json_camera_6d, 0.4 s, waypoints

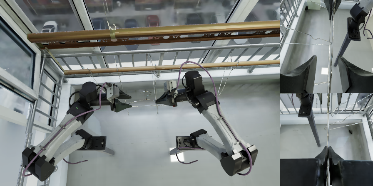R 87 41 830, -96 15 24, -5 -91 40, 2. L -52 40 829, 99 -4 16, 11 89 -44, 42. Camera 1031, -1 -39 -92
{"right": {"position": [0.087, 0.041, 0.830], "rotation": [-0.282, -0.376, -0.883, -0.046, -0.914, 0.404], "gripper": 0.002}, "left": {"position": [-0.052, 0.040, 0.829], "rotation": [0.125, -0.451, -0.884, 0.109, 0.892, -0.439], "gripper": 0.042}}

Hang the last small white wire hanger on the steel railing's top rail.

{"right": {"position": [0.087, 0.041, 0.830], "rotation": [-0.282, -0.376, -0.883, -0.046, -0.914, 0.404], "gripper": 0.000}, "left": {"position": [-0.034, 0.045, 0.837], "rotation": [0.123, -0.408, -0.905, 0.049, 0.913, -0.405], "gripper": 0.043}}
